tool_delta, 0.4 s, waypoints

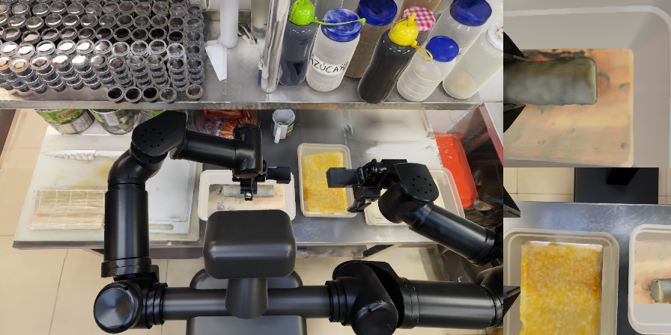R 313 898 312, -14 99 0, -2 -1 100, 68. L 8 1032 380, 0 100 0, 0 0 -100, 39. Camera 1067, 2 91 41, 100 -2 0

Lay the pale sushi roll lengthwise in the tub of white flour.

R500500500500500500501 L499503512499500501515
